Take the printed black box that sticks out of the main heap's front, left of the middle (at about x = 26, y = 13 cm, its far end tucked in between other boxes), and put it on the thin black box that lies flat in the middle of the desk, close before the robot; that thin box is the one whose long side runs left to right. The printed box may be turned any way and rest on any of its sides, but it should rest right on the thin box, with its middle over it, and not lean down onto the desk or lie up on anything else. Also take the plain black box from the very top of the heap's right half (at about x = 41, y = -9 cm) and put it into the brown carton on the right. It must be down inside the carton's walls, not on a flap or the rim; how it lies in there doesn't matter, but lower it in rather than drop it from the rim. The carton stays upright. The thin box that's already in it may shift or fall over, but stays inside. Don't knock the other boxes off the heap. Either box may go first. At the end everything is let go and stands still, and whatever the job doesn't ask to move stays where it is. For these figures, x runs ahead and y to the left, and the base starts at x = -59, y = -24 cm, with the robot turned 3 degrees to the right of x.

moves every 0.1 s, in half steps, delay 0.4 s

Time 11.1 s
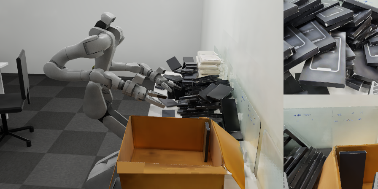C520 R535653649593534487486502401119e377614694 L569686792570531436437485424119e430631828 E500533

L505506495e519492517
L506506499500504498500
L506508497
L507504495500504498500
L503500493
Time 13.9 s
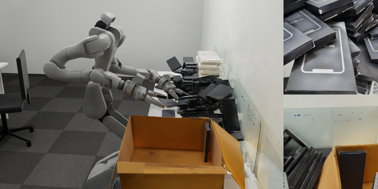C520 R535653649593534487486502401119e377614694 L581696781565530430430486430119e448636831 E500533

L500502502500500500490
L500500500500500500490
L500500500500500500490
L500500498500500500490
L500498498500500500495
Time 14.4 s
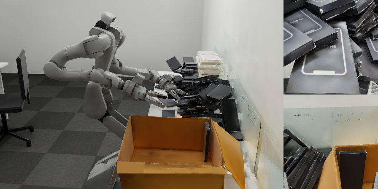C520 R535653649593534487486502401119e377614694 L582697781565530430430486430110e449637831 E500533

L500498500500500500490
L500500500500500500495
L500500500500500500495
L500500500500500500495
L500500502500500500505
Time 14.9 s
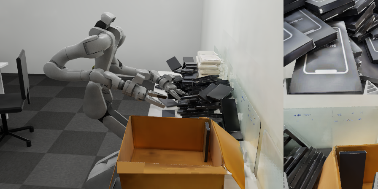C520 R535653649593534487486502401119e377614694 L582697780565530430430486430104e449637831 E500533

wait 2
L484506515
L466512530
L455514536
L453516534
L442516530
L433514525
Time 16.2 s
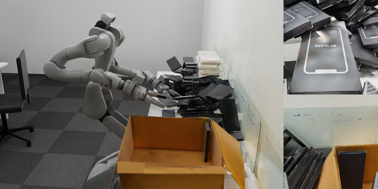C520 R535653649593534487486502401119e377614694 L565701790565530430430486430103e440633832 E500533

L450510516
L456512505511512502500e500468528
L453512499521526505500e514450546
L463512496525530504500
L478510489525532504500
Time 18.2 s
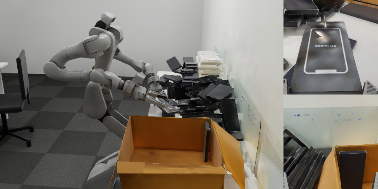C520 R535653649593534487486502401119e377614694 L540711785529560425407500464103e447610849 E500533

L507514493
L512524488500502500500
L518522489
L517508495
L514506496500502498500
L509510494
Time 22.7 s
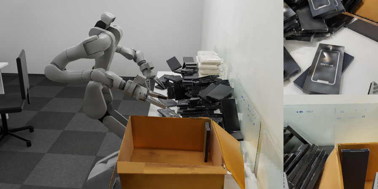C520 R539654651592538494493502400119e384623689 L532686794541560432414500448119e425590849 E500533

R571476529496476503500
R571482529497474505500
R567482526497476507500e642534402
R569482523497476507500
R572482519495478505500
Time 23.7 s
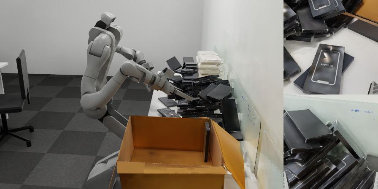C520 R571650669580550533536503407119e442650643 L532686794541560432414500448119e425590849 E500533

R571478523497476505500e579420425
R570478517497478505500e574414429
R574474504497480505500
R573472515499478504500
R573466511498482500500
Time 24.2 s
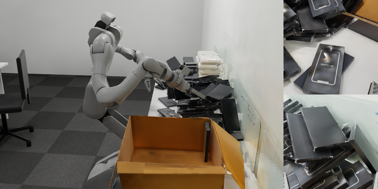C520 R586650678565558549557506418119e465637626 L532686794541560432414500448119e425590849 E500533

R549466504498490498500
R540472508498490500500e544456495
R535486515500488502500e542458499
R539474506500492498500
R531480505500492500500
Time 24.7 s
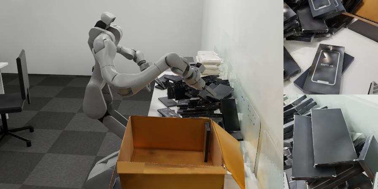C520 R600648682553562558569508428119e483622618 L532686794541560432414500448119e425590849 E500533

R522486511500492500500
R521486507500494500500
R515492508
R513492508500496500500
R509496509
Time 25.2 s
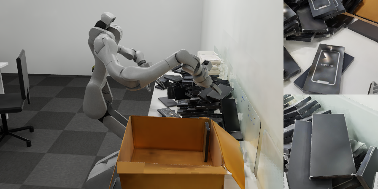C520 R607647684546564562575509434119e492615619 L532686794541560432414500448119e425590849 E500533

R511494506500496500500
R511496506
R509494505
R503496504
hold
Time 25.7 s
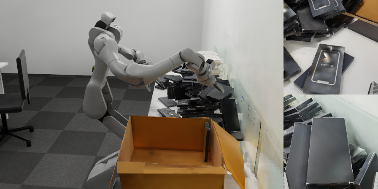C520 R609646686543564563577510437119e496612620 L532686794541560432414500448119e425590849 E500533

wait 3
R516510526500496502500
R532518548
R527506544
R529508544502498500500
R536518549502498502500
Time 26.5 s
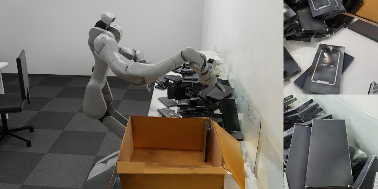C520 R611647688542565563578511438119e499611623 L532686794541560431414500448119e425590849 E500533

R527510542
R522510537
R523518533
R516514526
R513514520
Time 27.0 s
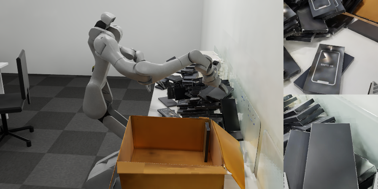C520 R619651699540564565579513440119e506612632 L532686794541560431414500448119e425590849 E500533

R513518516500500500500
R511516517
R508508509
R507506507
R507508507
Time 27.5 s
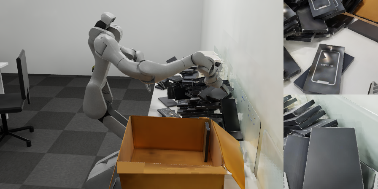C520 R623656705539564566579513440119e509612637 L532686794541560431414500448119e425590849 E500533

R507508507
R507508505
R507508505
R505508505
R505508505
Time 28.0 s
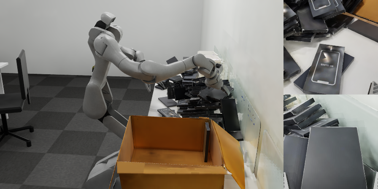C520 R624658708539564566579513440119e510613640 L532686794541560431414500448119e425590849 E500533

R504506501500500500495
R502504500500500500495
R500500500500500500492
R500498500500500500492
R500498500500500500492
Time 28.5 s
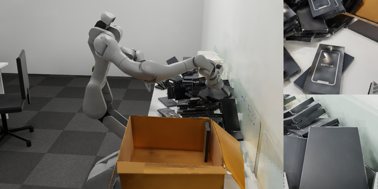C520 R625660709539564566579513440117e511613641 L532686794541560431414500448119e425590849 E500533

R500500500500500500492
R500500500500500500492
R498500500500500500492
R498500500500500500492
R498500500500500500495
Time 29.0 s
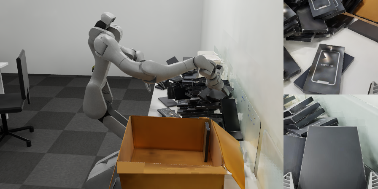C520 R625659709539564566579513440101e511613642 L532686794541560431414500448119e425590849 E500533

R500500500500500500495
R500500500500500500506
hold
hold
hold
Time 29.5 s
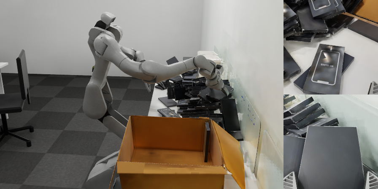C520 R625659709539564566579513440097e511613641 L532686794541560431414500448119e425590849 E500533

R494478501
R490454502
R473432484
R458426464
R473460470
R492494485
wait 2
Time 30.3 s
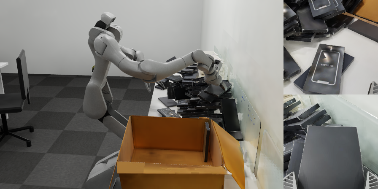C520 R620648707539564566580513441097e510611638 L532686794541560431414500448119e425590849 E500533

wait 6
R486498474498504500500
R471498446498510500500
R465506433498512500500
R472514454496508501500
R474512453496508501500
R468504442498510500500
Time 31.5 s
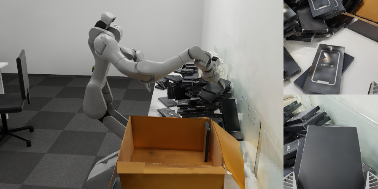C520 R616645700542564564577512438097e505611631 L532686794541560431414500448119e425590849 E500533

R465510431498510500500
R472514454498506500500
R472512454496508501500
R467506445496510501500
R463510433496512501500e442494457
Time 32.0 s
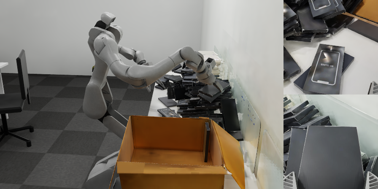C520 R609646686547565560572511431097e496614622 L532686794541560431414500448119e425590849 E500533

R472512454498508500500e456490465
R478506449498508498500
R472500442498510498500
R465508435496510501500
R473512456498506500500
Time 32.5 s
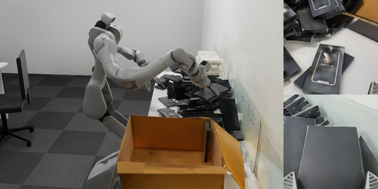C520 R602647673552566554566509426097e485615614 L532686794541560431414500448119e425590849 E500533

R475510455498508500500
R469506444498510500500
R465510435496512501500e435478472
R473514456496508501500e452484479
R472512454496506501500
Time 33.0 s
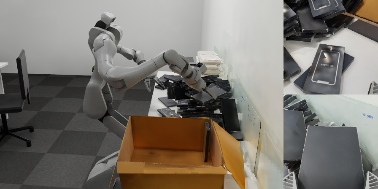C520 R596646660557566549560507420097e473613608 L532686794541560432414500448119e425590849 E500533

R469506446498508500500
R464512437498510500500
R471518458498508502500e464516504
R465528459499508504500e469532511
R462516453500508502500
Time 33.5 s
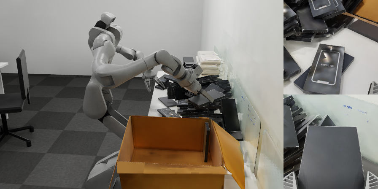C520 R589645646562566543553505415097e461610603 L532686794541560432414500448119e425590849 E500533

R456524442498510502500
R466526465501506504500
R466528467501506504500
R467510445498510500500
R458516442498510502500
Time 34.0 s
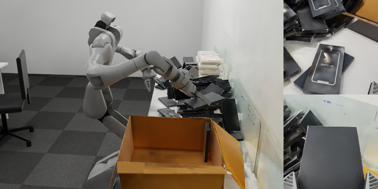C520 R583644633566566536546502411097e451611603 L532686794541560432414500448119e425590849 E500533

R468520465501506504500
R470520462501506504500
R467512445500510500500
R462516437500512500500
R472518462500508502500
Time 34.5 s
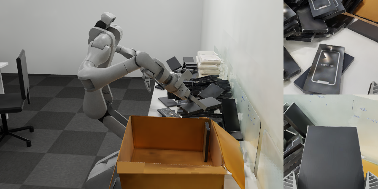C520 R575647619569567530539501408097e442614604 L532686794541560431414500448119e425590849 E500533

R472524464498506502500
R469524448498508502500
R465530443498510502500
R475522459500508500500
R479532467500506502500
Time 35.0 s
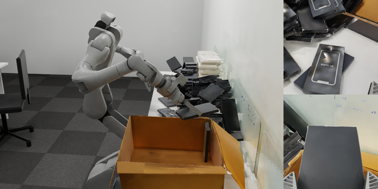C520 R568649606571567523531499405097e435617606 L532686794541560431414500448119e425590849 E500533

R477542457498506502500e473504508
R472548450498508502500
R478536465
R484542474500504502500
R485554472498504502500
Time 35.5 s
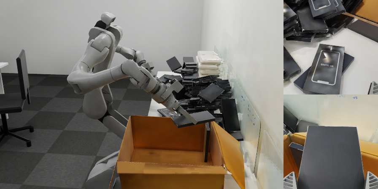C520 R561656595571568517525498403097e429619608 L532686794541560431414500448119e425590849 E500533

R481570473499504504500
R487548480
R492550485499502504500
R494566487
R494572487499502504500
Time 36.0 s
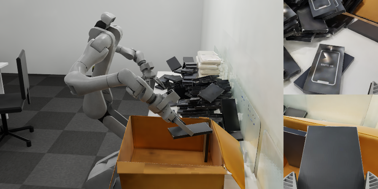C520 R557668586571570513520497402097e425621611 L532686794541560431414500448119e425590849 E500533

R498544488
R501544492
R501560494498500502500
R501570494499500504500
R505542493
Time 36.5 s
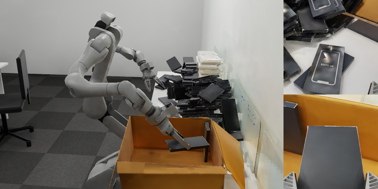C520 R554682584568573511519498402097e424623613 L532686794541560431414500448119e425590849 E500533

R505540493498500502500
R503560493
R505562491498500502500
R507540493
R507532493498500500500
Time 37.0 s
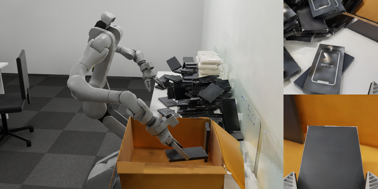C520 R554698583565575511519498402097e425626614 L532686794541560431414500448119e425590849 E500533

R503536495
R503532495498500502500
R505524495
R505518495
R506516497
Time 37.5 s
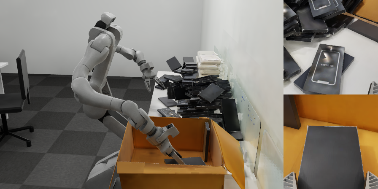C520 R553711582563577511519498402097e428629615 L532686794541560431414500448119e425590849 E500533

R504514499
R504510499
R504510499
R504512499500500502500
R504510497
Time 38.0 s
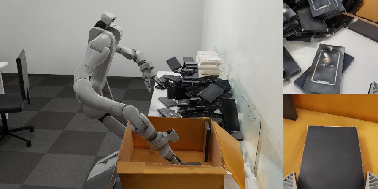C520 R553716582563577510519498402097e430630616 L532686794541560431414500448119e425590849 E500533

R502508498
R500504502
R503502504
R503500504
hold
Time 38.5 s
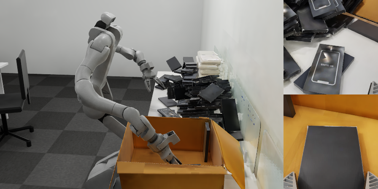C520 R553718581562578510518498402097e431631617 L532686794541560431414500448119e425590849 E500533

hold
hold
hold
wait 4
R500502500500500500523
R500500500500500500523
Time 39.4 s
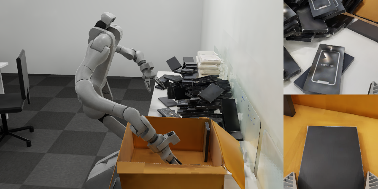C520 R554718581562578510519498402097e431631617 L532686794541560431414500448119e425590849 E500533

R500500498500500500514
hold
hold
hold
hold
R477466498
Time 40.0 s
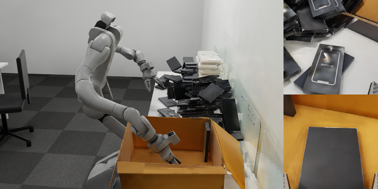C520 R554719581562578510519498402119e430630616 L532686794541560431414500448119e425590849 E500533

R455432495
R448426502
R453428510
R465420510
R469418511
R471416511
R475416508
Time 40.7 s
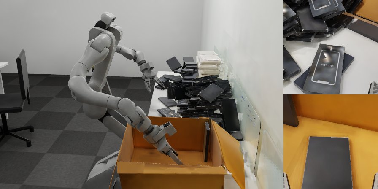C520 R548700580563577510519497402119e423625614 L532686794541560432414500448119e425590849 E500533

R475416508
R477412508
R477412510
R479412509
R485452506
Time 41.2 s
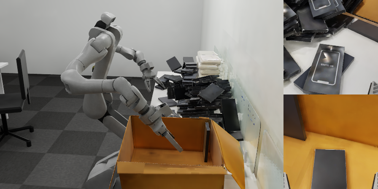C520 R543676580563577510519497402119e419617611 L532686794541560432414500448119e425590849 E500533

R493492505
R495504505
R496502503
R496502503
R496502503
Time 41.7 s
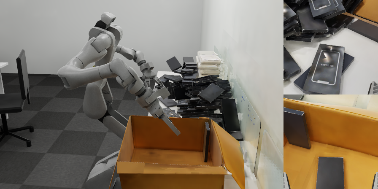C520 R540660581563577510519497402119e418612608 L532686794541560432414500448119e425590849 E500533

hold
hold
hold
hold
hold
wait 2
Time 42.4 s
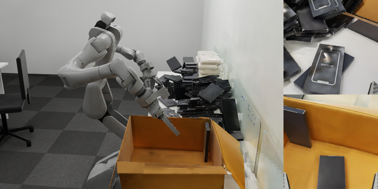C520 R540660581562578510519498402119e418612608 L532686794541560432414500448119e425590849 E500533

hold
hold
hold
hold
hold
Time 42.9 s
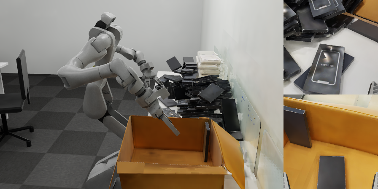C520 R540660581562578510519498402119e418612608 L532686794541560432414500448119e425590849 E500533

hold
hold
hold
hold
hold
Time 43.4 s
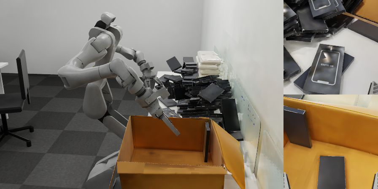C520 R540660581562578510519498402119e418612608 L532686794541560432414500448119e425590849 E500533

done
